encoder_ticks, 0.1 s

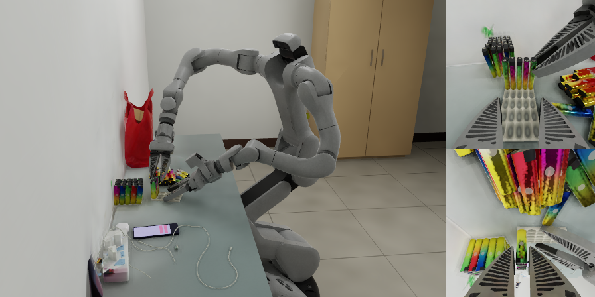R joints 27 -66 -124 -114 -106 18 -6, 407 -74 69, 40 59 -71, -84 54 -3, 28. L joints 74 31 29 -127 -34 47 13, 379 -12 16, 71 -46 -53, -54 -84 1, 77. Base. Camera 909 1592 826, -41 -85 -34, -90 44 0
2353,1301,639,746,838,2256,1978,28,2893,2405,2375,600,1665,2580,2202,77,0,0,2048

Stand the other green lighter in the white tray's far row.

2368,1274,632,725,828,2262,1967,29,2896,2407,2361,576,1655,2607,2210,79,0,0,2048
